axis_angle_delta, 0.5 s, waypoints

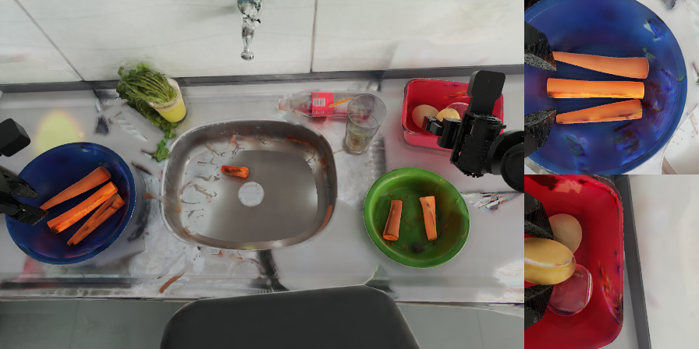R 521 -415 176, 60 -22 -77, -27 -96 6, 52. L 360 496 236, 0 -10 -100, -81 -58 6, 46. Camera 134 -6 958, 34 3 -94, -5 -100 -5

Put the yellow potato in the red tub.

right position: 0.0 0.0 -0.4; gripper: 6.7
left position: 0.0 0.0 0.0; rotation: -0.32 0.55 0.78 0.1; gripper: 4.6
